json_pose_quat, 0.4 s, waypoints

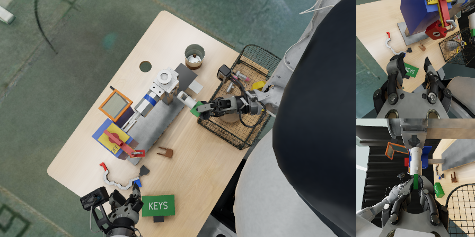R 277 -109 226, 77 63 -4, -3 -4 -100, 9. L 320 211 237, 40 -55 -73, -46 -81 36, 46. Camera 220 101 1107, 11 -17 -98, -84 -54 0
{"right": {"position": [0.277, -0.109, 0.226], "rotation": [0.623, -0.655, 0.305, -0.300], "gripper": 0.009}, "left": {"position": [0.320, 0.211, 0.237], "rotation": [0.251, 0.913, -0.175, 0.269], "gripper": 0.046}}

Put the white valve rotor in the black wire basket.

{"right": {"position": [0.237, -0.147, 0.223], "rotation": [0.491, -0.772, 0.304, -0.265], "gripper": 0.000}, "left": {"position": [0.344, 0.140, 0.270], "rotation": [0.163, 0.877, -0.323, 0.315], "gripper": 0.053}}
